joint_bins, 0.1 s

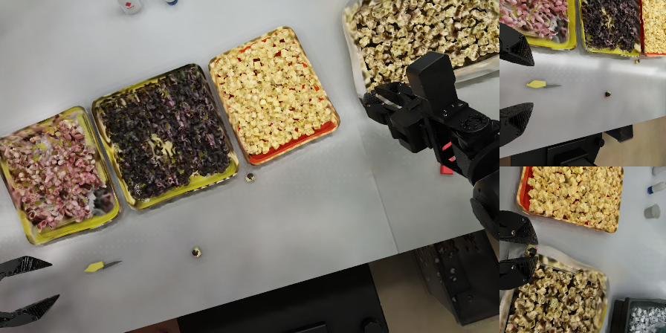R joints 12 -32 -5 -122 -26 63 10, 421 -306 81, 59 18 -79, 30 -95 0, 16. L joints 34 67 7 -97 12 -14 -63, 260 337 99, 0 -65 -76, -100 0 -1, 50. Camera 284 -79 847, 10 3 -99, -28 -96 -6

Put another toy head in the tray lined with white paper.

115 129 129 143 129 127 128 0 128 128 128 128 128 128 128 139
